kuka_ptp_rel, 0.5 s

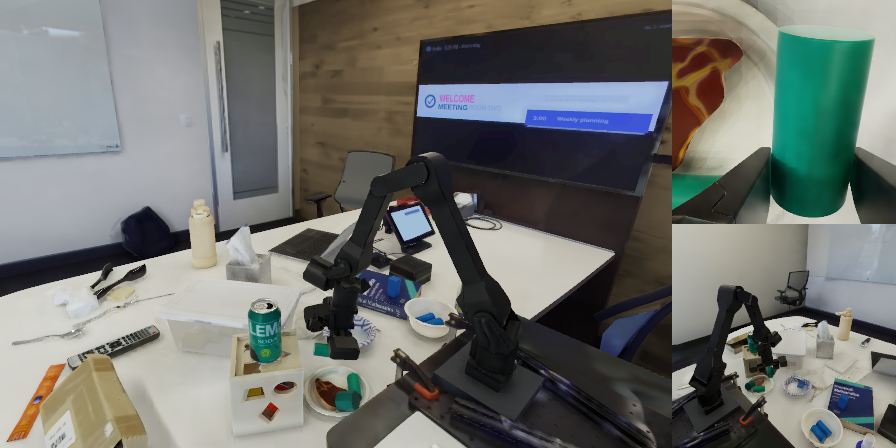R joints 13 122 51 -10 0 -42, 323 74 77, 14 4 -99, 81 -58 9, 25. Camera -179 566 636, 68 -65 -33, -68 -73 4

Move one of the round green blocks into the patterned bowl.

PTP_REL {A1 -16.84, A2 12.84, A3 25.04, A4 -24.41, A5 -13.17, A6 12.04}
GRIP(0.0)
